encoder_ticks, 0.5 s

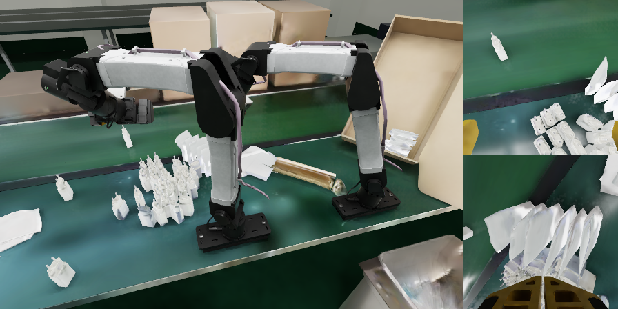R joints 59 114 109 -60 9 109, 271 188 202, 35 29 -89, -71 -54 -46, 0. L joints 60 90 88 -69 45 63, 265 442 263, 72 -14 -68, -18 -98 1, 94. Camera -361 305 613, 74 -19 -65, -24 -97 0
2714,3341,3293,1366,2152,3291,0,2734,3076,3047,1268,2557,2760,94

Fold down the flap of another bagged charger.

2745,3406,3365,1338,2185,3331,0,2734,3076,3047,1268,2557,2760,94
